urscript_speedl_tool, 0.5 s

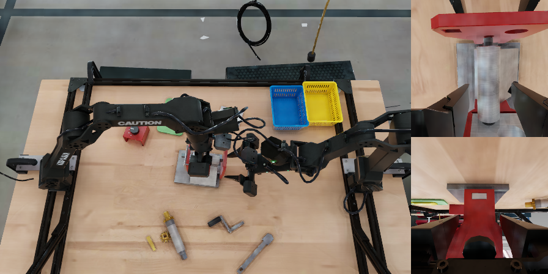R 65 963 333, -85 52 9, -10 0 -99, 62. L -5 906 349, 15 99 -3, -11 -1 -99, 37. Camera 1028, -1 91 41, 100 1 0

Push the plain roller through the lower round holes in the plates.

speedl(in_tool([0.022, -0.001, 0.015, 0.00, -0.15, 0.00]), a=5) # right
rq_move(54) # right
speedl(in_tool([-0.001, -0.001, 0.033, -0.01, -0.02, 0.02]), a=5) # left
rq_move(133) # left
